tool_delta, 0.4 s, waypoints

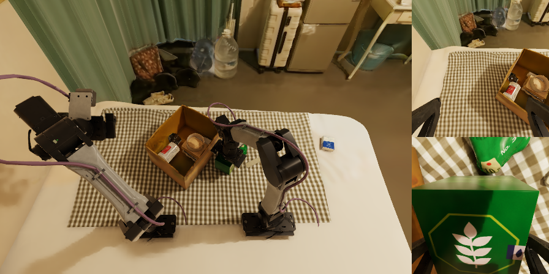R 76 870 461, -5 100 3, 83 6 -56, 89. L -328 494 399, -4 59 81, 100 6 1, 90. Camera 935, -2 83 56, 100 2 0

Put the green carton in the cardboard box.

R501507496496500501501 L500500500500500500500
